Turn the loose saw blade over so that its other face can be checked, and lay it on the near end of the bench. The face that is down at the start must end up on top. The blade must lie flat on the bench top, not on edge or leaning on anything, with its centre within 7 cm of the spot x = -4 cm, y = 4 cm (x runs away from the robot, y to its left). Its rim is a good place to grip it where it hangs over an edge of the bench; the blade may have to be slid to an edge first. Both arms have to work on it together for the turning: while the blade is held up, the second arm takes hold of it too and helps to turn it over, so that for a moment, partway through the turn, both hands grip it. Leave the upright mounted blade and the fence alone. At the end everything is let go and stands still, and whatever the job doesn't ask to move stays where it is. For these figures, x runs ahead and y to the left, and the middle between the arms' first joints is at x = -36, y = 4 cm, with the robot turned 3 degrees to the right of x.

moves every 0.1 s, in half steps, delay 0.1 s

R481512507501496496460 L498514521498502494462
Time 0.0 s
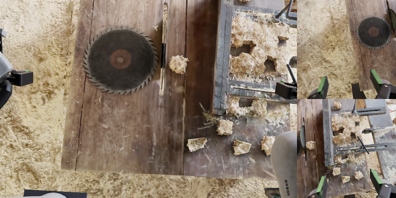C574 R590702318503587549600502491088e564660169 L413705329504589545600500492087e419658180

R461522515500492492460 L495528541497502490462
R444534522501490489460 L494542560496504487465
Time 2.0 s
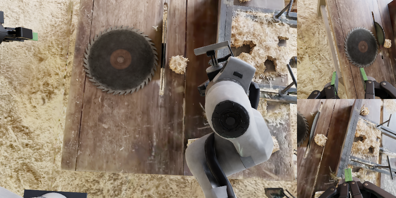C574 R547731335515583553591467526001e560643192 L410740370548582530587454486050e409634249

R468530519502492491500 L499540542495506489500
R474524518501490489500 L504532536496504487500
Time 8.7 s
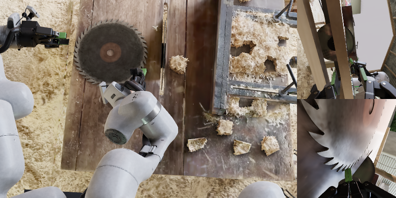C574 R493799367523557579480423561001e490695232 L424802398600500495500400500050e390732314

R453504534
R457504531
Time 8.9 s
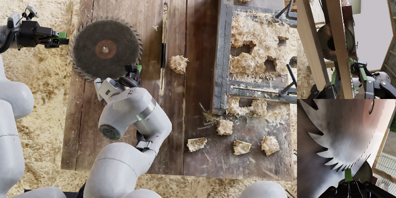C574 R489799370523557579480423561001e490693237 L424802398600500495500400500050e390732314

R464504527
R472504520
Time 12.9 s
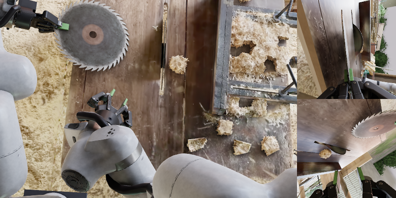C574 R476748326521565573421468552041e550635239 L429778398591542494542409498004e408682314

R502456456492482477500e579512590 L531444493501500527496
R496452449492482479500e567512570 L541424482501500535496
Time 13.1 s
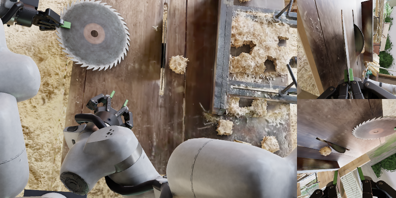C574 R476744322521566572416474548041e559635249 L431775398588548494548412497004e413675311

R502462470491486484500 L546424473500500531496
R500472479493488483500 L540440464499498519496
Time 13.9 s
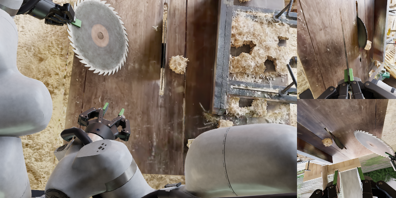C574 R475732313523568569406497534041e569637258 L444755388567574496574433496004e426649290

R502484491494488487500 L527460461499500511496
R501476489492488486500 L544442448499500513496
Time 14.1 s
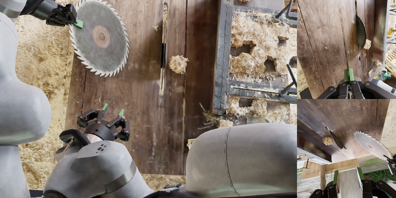C574 R475731312522569569405501530041e570637259 L446754386564577495577436496004e427646285

R503484495495494489500 L541444461
R501486496495492489500 L526460459500500506496
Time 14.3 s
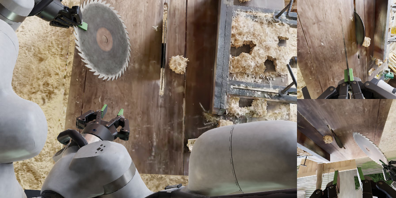C574 R474728311523569568404506526041e571638260 L451748381561579496579439495004e426642278

R499486498494490485500 L523468456501500510496
R499480496494488485500 L546450443502500514496
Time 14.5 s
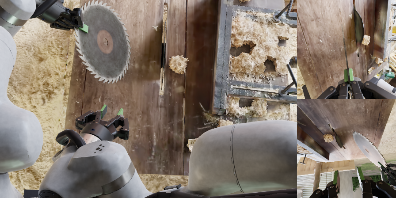C574 R474727311524570568403510523041e571638260 L451747378557582496582443495004e425639273

R499486498495492491500 L540452456
R502490499495492491500 L524466460500498506496
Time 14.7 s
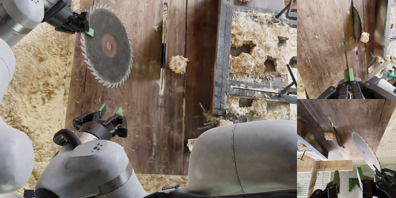C574 R474725310524570567403515519041e571638260 L456742373554584496584446494004e423637266

R501488504494490485500 L525472456498498509496
R499482502493488483500 L545456438501500512496
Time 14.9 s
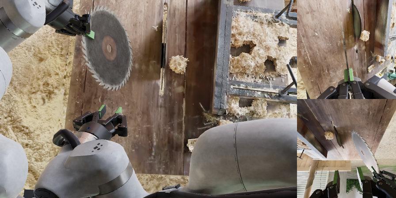C574 R474724310524570567403519515041e571638261 L457741370551586497586449495004e422635262

R498490501495492489500 L537458452
R501494502498496492500 L524472458500498506496
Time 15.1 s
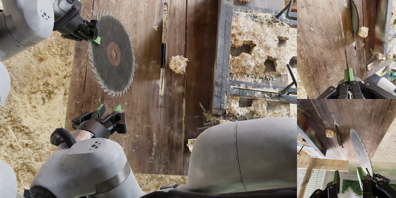C574 R474722310525571566404525510041e571638261 L462736364547588497588453494004e419634256

R501496504495494491500 L526478453498500509496
R499492504495492491500 L544464436501500512496
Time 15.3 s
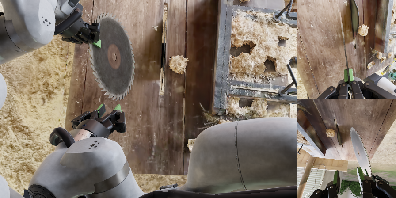C574 R474721311526571566404527508041e571638261 L463736360544590497590456495004e417633252

R501496504498496494500 L533464453
L521476457502498506496
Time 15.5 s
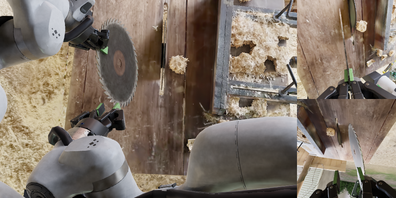C574 R473720311526571565405530505041e571638261 L468732354541591497591459494004e415633247

L523484456498500509496
L535476447500500508496
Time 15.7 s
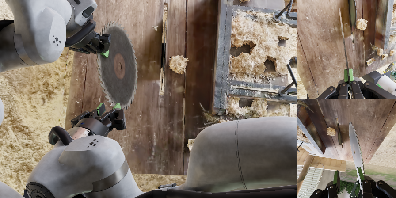C574 R474720311526571565405530505041e571638261 L469732351538592497592462495004e413632243

L529472455502500506496
L511482474
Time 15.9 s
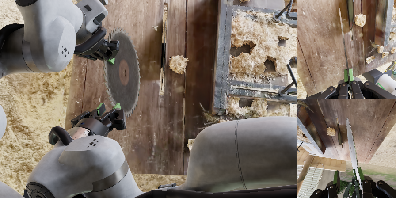C574 R474720311526571566405531505041e571638261 L473730346535594497593465494004e412632240

L511488478499500502496
L513486480499500502496
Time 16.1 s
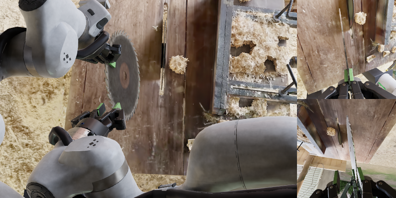C574 R474720311526571566405531505041e571638261 L474730343534594498594466494004e411633238

L512484476
L511484480
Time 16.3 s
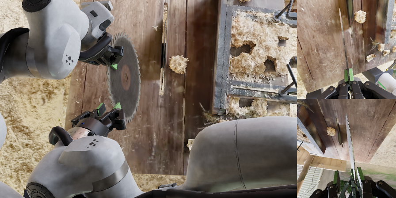C574 R474720311526571566405531505041e571638261 L475729342532595497594467494004e411633237

L508486483500498500496
L508488483
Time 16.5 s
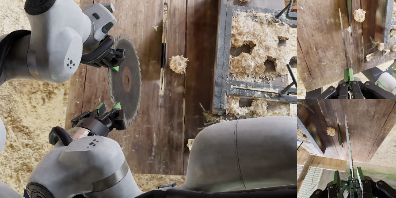C574 R474720311526571566405531505041e571638261 L476729340532595497595468494004e411633235

L510486483501500502496
L508486483
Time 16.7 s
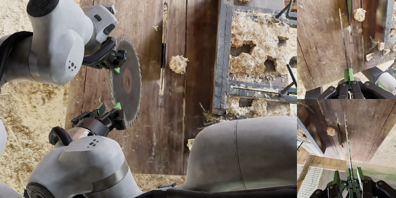C574 R474720311526571566405531505041e571638261 L477729339531595497595469494004e410633235

L504488491
L502490493
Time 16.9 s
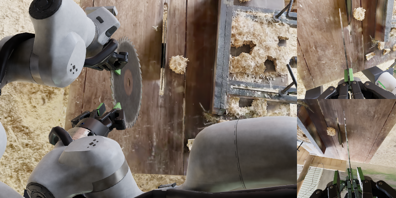C574 R474720311526571566405531505041e571638261 L477728338531595498595469494004e410633234

L501490498
L501490498
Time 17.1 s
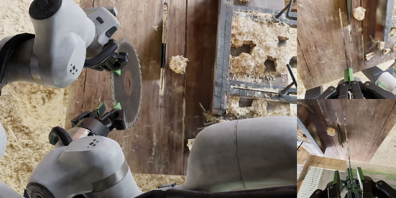C574 R474720311526571566405531505041e571638261 L477728338531595498595469494004e410633234

L501488498
L501488498
L501490496
L501496498
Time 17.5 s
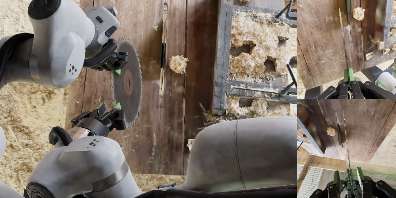C574 R474720311526571566405531505041e571638261 L477727337531595498595469494004e410633233

hold
hold
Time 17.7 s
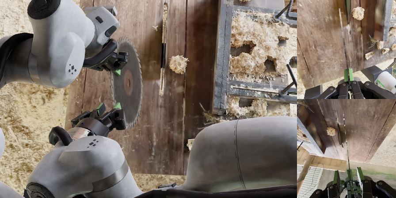C574 R474720311526571566405531505041e571638261 L477727337531595497595469494004e410633233

hold
R506516515
R511534532
R515552546499500502500
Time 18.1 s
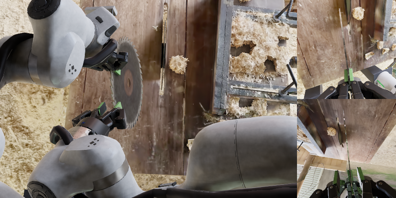C574 R475722313527570566405531506041e571638262 L477727337531595497595469494004e410633233

R515554548
R512538536
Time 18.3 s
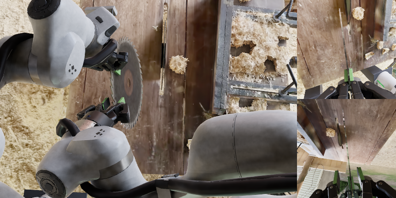C574 R476728318526571565405530506041e571639263 L478727337531595497595469494004e410633233

R506522523501502502460
R501512512501502502460
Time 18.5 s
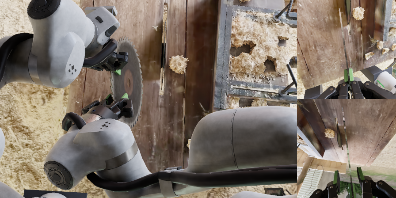C574 R478731321526571565405530506039e571639263 L478727337531595498595469494004e410633233

R500508508500500500464
R499504502500500500474
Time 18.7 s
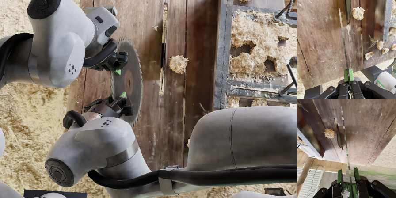C574 R478733322526571565405529506022e571639263 L478727337531595498595469494004e410633233

R498498501500500500484
R500498500500500500494
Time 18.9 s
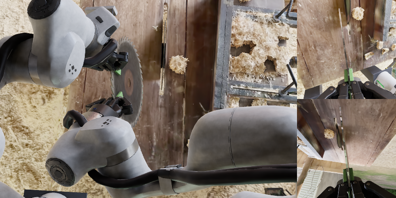C574 R478733322526571565405529506006e570639263 L478727337531595497595468494004e410633233

hold
hold
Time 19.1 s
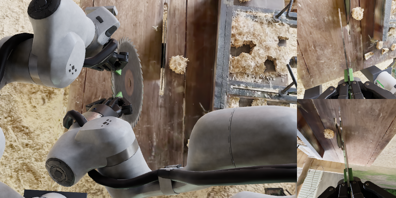C574 R478733322526571565405529506004e570639263 L478727337531595497595468494004e410633233

R501494498495502504500 L499502498496502507496
R502492493488504510497 L503500495489504511496
R509486487480506518497 L512500490479504520496
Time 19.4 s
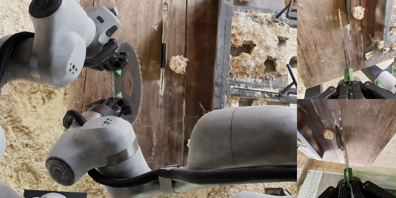C574 R477733322525573563404527506004e572640264 L478727337529596495595471494004e411633234

R513484486475506523497 L518500489475506523496
R516484483472506525497 L519502486472506526496
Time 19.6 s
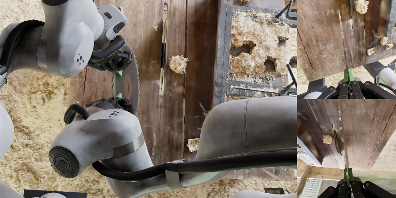C574 R478731320521580557402521506004e578642268 L479727336522597487597477494004e414632239

R514484484473504524497 L517502487472504526496
R514486484473502524497 L515504486472502526496
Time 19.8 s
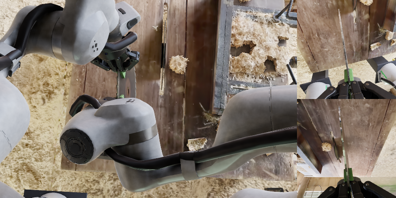C574 R479730319514587548401513507004e586646272 L481727334513597478599486494004e420632245

R515488486474502526497 L515506486472502526496
R516490483472500525497 L516510483472500525496
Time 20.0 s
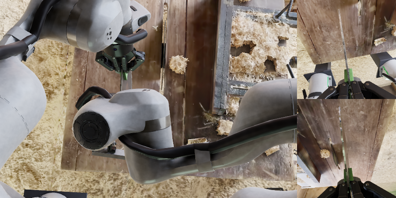C574 R481729317507592539400504507004e594650275 L482728333504595468600494495004e425633252

R517492485474500526497 L514510484472500525496
R517492485474498526497 L512510484472498526496
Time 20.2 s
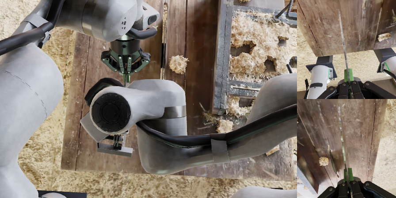C574 R482728316499596529400496507004e602656277 L484729331496591459600502495004e430635259

R515494486475498523497 L510512485474498526496
R510496491483498515497 L507508490482500516496
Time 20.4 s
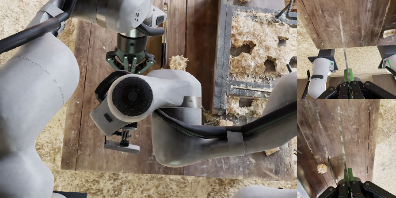C574 R484728314490597520401488507004e609661279 L485730330488586450599511495004e435638265

R506498492489498511497 L504508491487498512496
R503496489487496514497 L499506488487496512496
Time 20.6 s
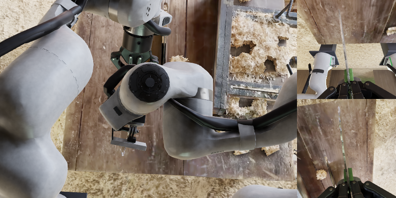C574 R485728314485598515402484508004e613666279 L486731329484582445599516494004e439640270

R506496486484496517497 L503508487483496515496
R510500493487498512497e532530497 L508510492487498512496
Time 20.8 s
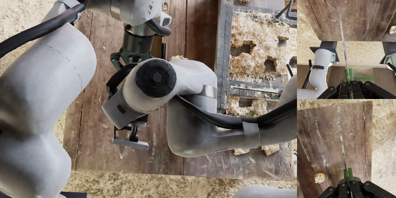C574 R485728313480597510402479507004e616668280 L486732328481579441598520495004e441642272

R506498492489498511497 L504508491487498512496
R503496489487496512497 L499506488487498512496
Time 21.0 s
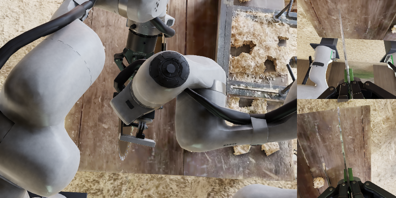C574 R487729312476597506403476507004e619672280 L487733328479575438597523495004e443644275

R502496493491498511497 L500506492490498509496
R503498497497500505497 L501504498
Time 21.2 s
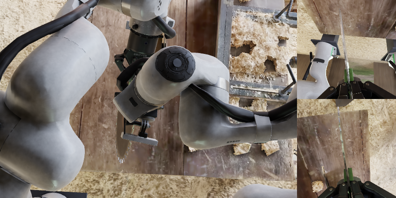C574 R487729312473596501404473507004e621674280 L487734327477572434596527495004e445645277

R497494497
R495494495 L495498497
